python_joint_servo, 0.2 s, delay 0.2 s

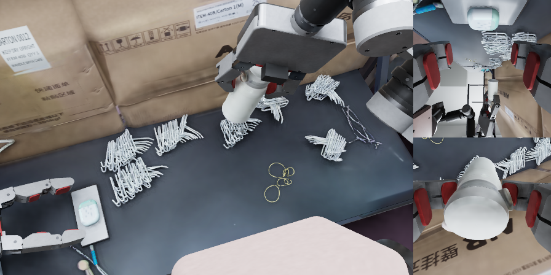R joints -17 100 -140 90 53 -121 98, 445 -164 235, 23 14 -96, 36 91 22, 47. L joints -110 -76 65 -93 -74 122 -106, 337 270 88, 5 -86 -50, 100 5 1, 106. Camera 82 36 897, 38 -11 -92, -29 -96 0
right.servo_j([-0.292, 1.750, -2.442, 1.562, 0.931, -2.106, 1.706])
right.gripper.move(0.047)
left.servo_j([-1.928, -1.321, 1.126, -1.619, -1.290, 2.138, -1.856])
left.gripper.move(0.106)

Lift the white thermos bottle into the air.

right.servo_j([-0.194, 1.900, -2.639, 1.632, 1.105, -1.918, 1.992])
right.gripper.move(0.002)
left.servo_j([-1.925, -1.324, 1.130, -1.614, -1.288, 2.136, -1.850])
